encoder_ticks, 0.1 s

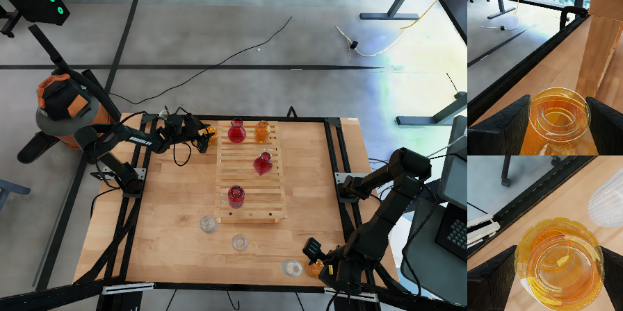R joints 61 89 56 -34 4 9, -300 -276 85, -32 27 -91, 63 78 0, 61. L joints 44 94 26 45 12 5, 247 138 98, 46 -81 -37, -87 -49 0, 42. Camera -255 21 927, 42 1 -91, 2 -100 0
2743,3062,2691,1661,2091,2154,61,2551,3113,2346,2558,2188,2106,42

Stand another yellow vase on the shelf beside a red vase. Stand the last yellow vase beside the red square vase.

2744,3055,2698,1645,2092,2157,46,2553,3090,2354,2521,2192,2103,23
